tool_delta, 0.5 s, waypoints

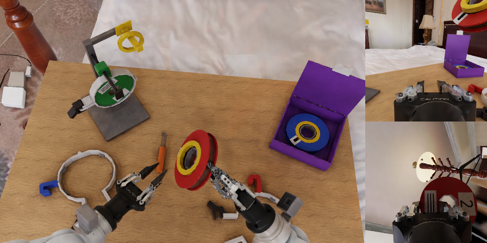R 48 660 260, -65 -63 42, -38 75 54, 43. L -57 858 325, 66 19 73, 75 -8 -66, 30. Camera 1076, 0 88 48, 100 0 0

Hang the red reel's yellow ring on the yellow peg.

R500500500500500500457 L564519472449524543499
